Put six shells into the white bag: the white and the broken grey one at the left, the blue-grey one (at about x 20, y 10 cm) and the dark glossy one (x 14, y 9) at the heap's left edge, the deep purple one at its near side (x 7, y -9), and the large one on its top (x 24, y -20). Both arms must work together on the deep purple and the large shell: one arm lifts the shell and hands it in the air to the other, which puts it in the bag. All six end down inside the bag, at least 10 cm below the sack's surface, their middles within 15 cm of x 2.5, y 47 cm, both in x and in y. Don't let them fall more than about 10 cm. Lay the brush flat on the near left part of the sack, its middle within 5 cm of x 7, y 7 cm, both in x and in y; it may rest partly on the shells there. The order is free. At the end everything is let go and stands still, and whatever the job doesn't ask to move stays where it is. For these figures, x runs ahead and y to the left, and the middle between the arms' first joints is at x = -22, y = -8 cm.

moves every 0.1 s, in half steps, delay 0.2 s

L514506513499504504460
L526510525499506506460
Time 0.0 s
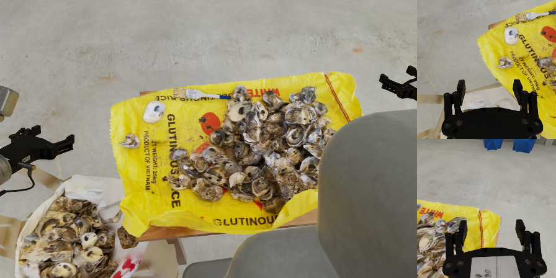C559 R614641380470528591595498532070e616665255 L423638336520558579596504473070e436640223

L554520548496512511471
L573528566495518515490e465476534
L592534578494522519500e457468549
L595538580492524521500
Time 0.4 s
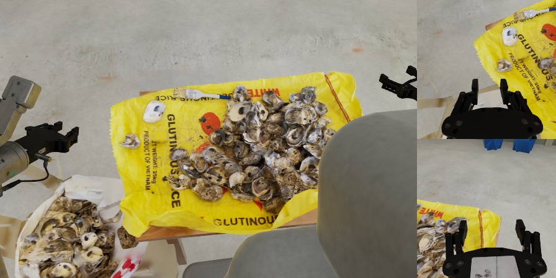C559 R614641380470528591595498532070e616665255 L432642345521561576594510466030e432639229

L603538584492526521500
L596536587494524521500
L596538585492526523500
L594536584491528527500
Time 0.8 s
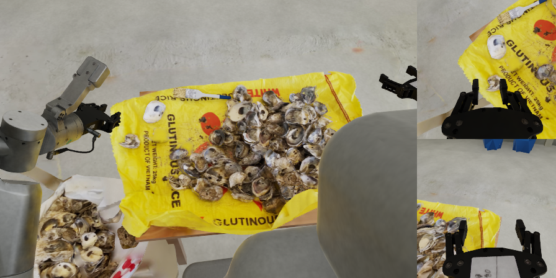C559 R614641380470528591595498532070e616665255 L451650362523569569585521451030e426633244

L594536584492534531500
L599538583490538535500
L598542577489542539500
L598540575489546541500
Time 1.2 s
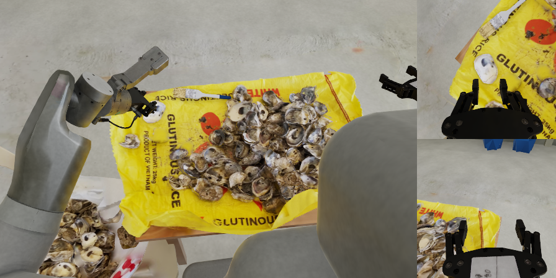C559 R614641380470528591595498532070e616665255 L469660378521579558565533432030e426628269

L590540565486546542500
L585538560486544542500
L576536554488544543500
L572538550489544541500
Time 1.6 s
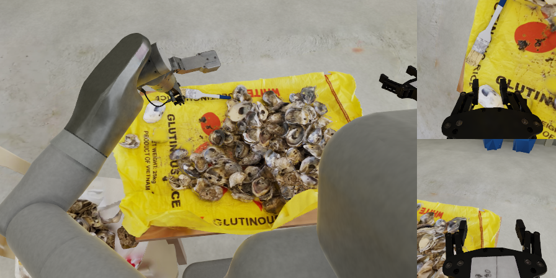C559 R614641380470528591595498532070e616665255 L487669391513589545529540413030e437620294

L560532541490536535500e583448578
L550528536490530531500e578450563
L527514529496522524500
L523510518497514516500
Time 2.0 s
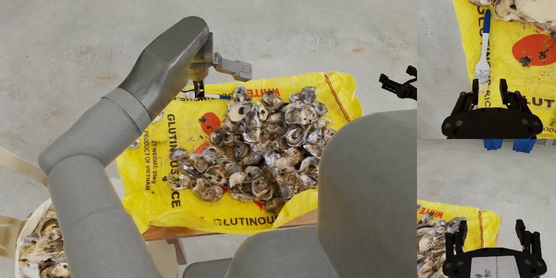C559 R614641380470528591595498532070e616665255 L499677399501593536494536407030e452613309

L508506510499506508500
L506502503
hold
hold
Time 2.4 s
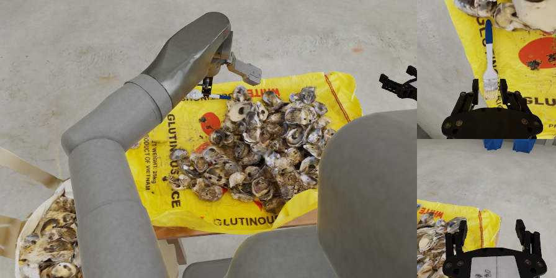C559 R614641380470528591595498532070e616665255 L502678401497594535486534407030e459610313

hold
L504512501498496498500
L508524501499490496500
L509538504501490496500
L507546507501492496500
L503540509e517506505
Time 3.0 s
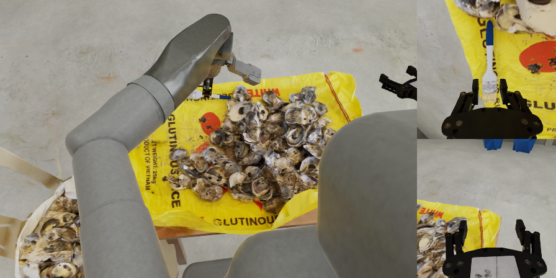C559 R614641380470528591595498532070e616665255 L503682402496594535491534406030e461611314

L501530506e515498505
L497518508
L501514506
L501514504
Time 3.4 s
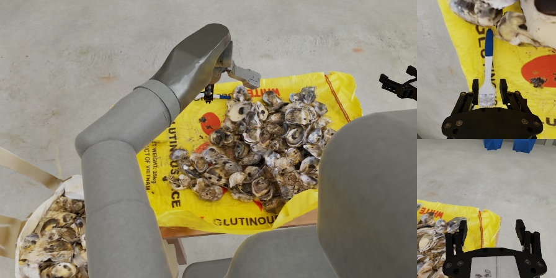C559 R614641380470528591595498532070e616665255 L503688404497594535493534406030e464613314

L502514502
L502510500
L502506498
L502504498
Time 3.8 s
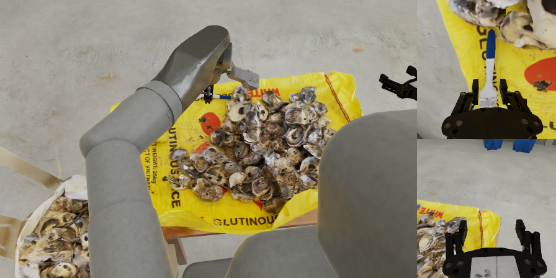C559 R614641380470528591595498532070e616665255 L503690404496594534493534406030e465614315

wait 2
L502506500
L502508502
L500508502
L500508502
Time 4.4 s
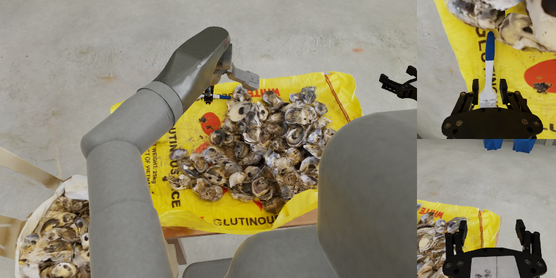C559 R614641380470528591595498532070e616665255 L503691405497594534493534406030e465614315

L502510502
L502510502
L502510502
L500510502
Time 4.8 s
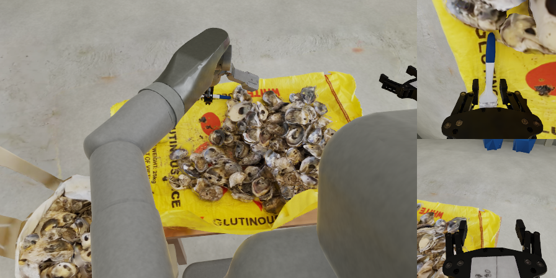C559 R614641380470528591595498532070e616665255 L503692405497594534493534406030e466615315

L502510502
L500510502
L500510502
L500508502e508494503
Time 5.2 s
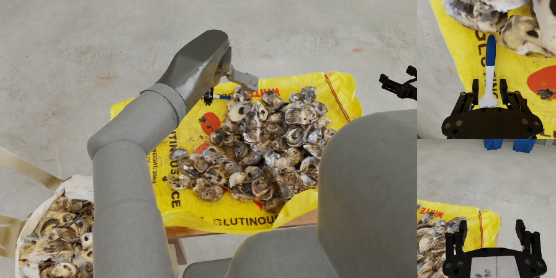C559 R614641380470528591595498532070e616665255 L503694406497594535493534406030e468615315

L502508502e508494503
L499506506
L499506504
L500506500500500500469
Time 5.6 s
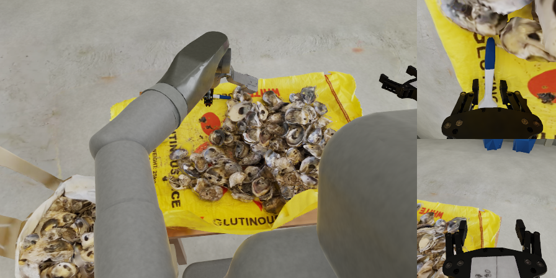C559 R614641380470528591595498532070e616665255 L503695406497594535493534406030e468615315

L500500500500500500470
L500500500500500500481
L500500500500500500487
L500500500500500500487
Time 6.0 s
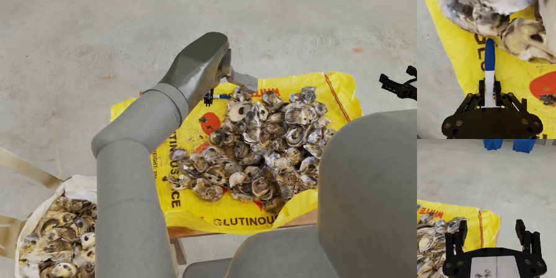C559 R614641380470528591595498532070e616665255 L503696407497594535493534406013e469615315

L500500500500500500487
L490482500
L479466502
L470426497
L470396488500500500490
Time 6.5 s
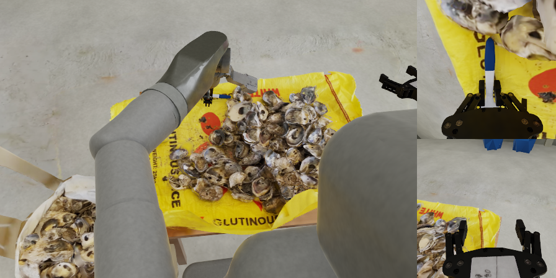C559 R614641380470528591595498532070e616665255 L501693406497594534493534406013e466613315

L482414442494506499490
L495452393490510500490
L504486365486514501490
L507494361486514501490
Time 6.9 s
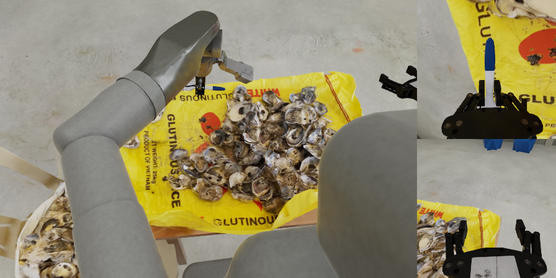C559 R614641380470528591595498532070e616665255 L497679394497595530491529405013e454607311

L505496361486514499490
L505496361486514499490e440466459
L505496361486512501490e450460462
L500494364487512504490
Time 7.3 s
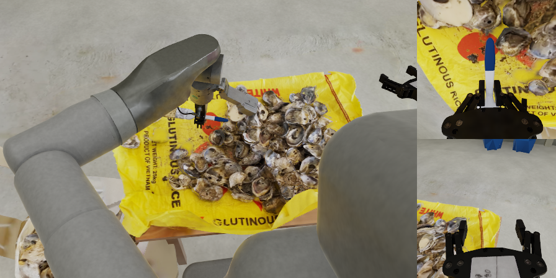C559 R614641380470528591595498532070e616665255 L499678366500598519482519403013e440604303

L503496360486512501490
L505498361486512499490
L505496363486514499490
L504498365486512501490e477474471
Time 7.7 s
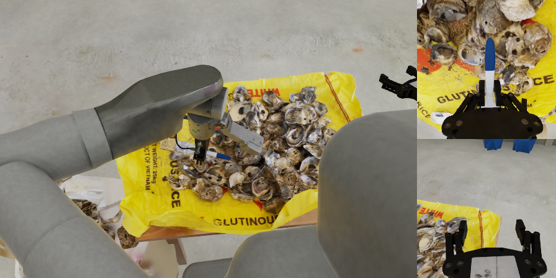C559 R614641380470528591595498532070e616665255 L500678338500600509474509404013e432599296

L503516393487510502490e486480485
L500534423494508501490
L500556455
L500570478
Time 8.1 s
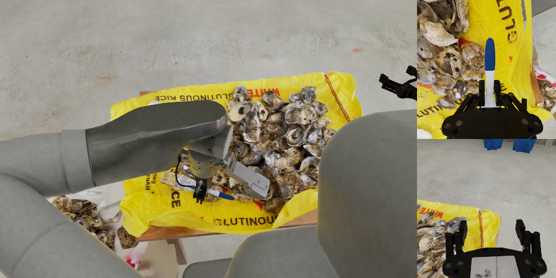C559 R614641380470528591595498532070e616665255 L500681317500600502467502406013e428598292

L499564492e512516514
L499552494e512508514
L498532500
L498520498
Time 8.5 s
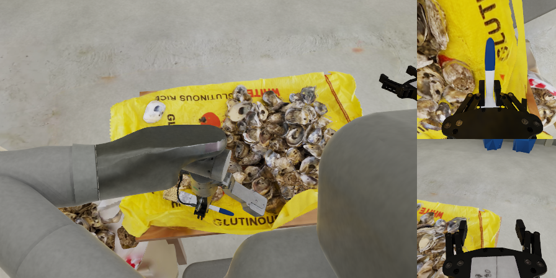C559 R614641380470528591595498532070e616665255 L501693314501600501467501406013e429602292

L500508500498502502514
L500502500498500502507
L500500502500500500505
hold
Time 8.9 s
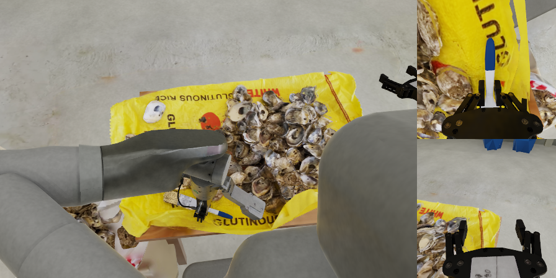C559 R614641380470528591595498532070e616665255 L500695314500600500466500406020e430602293

hold
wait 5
L502480500
L502458500
L495424517500504498517
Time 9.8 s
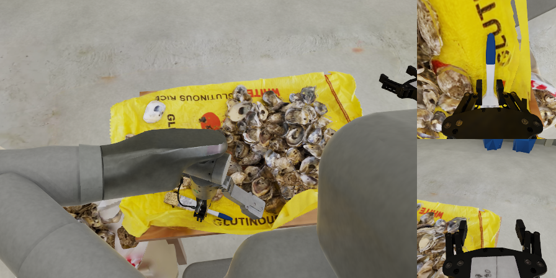C559 R614641380470528591595498532070e616665255 L500694314500600499466499406020e429600292

L486400534499508496517
L469430582498520487512
L452472619495530483500e492462488
L444498616492524486500e505474505
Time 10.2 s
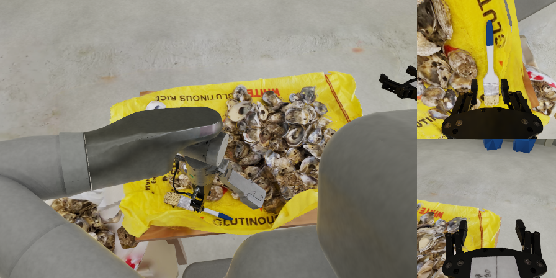C559 R614641380470528591595498532070e616665255 L499679320505600497456499410036e427594291

L449500601496520489500
L467502567495516493500
L475504546497508495500
L492502521e512484514
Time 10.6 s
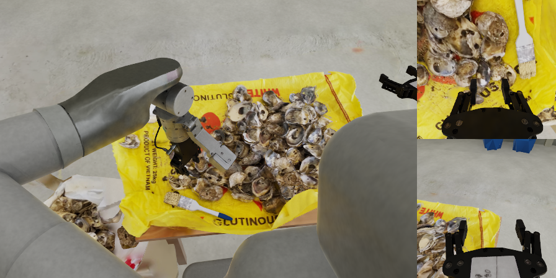C559 R614641380470528591595498532070e616665255 L489679340513599491442500419036e428590291

L497500508e507484507
hold
hold
hold
